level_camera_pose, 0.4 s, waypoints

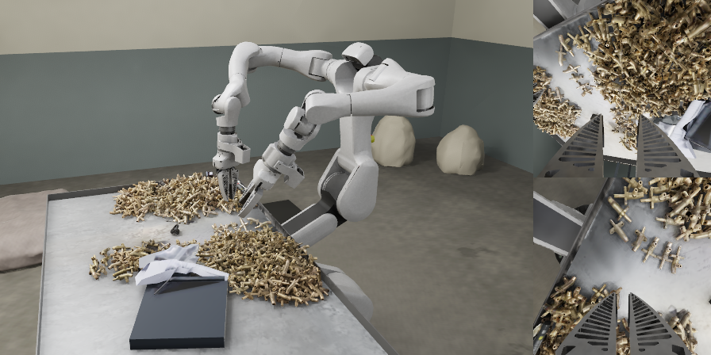R -138 725 1787, -1 100 -2, -67 -2 -75, 19. L -71 636 1483, -52 83 21, 1 25 -97, 56. Camera 804, 0 34 94, 100 0 0
R465681697499600498433498425019 L482659621448583521501525403056

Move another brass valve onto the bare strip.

R468678715501600500450500413020
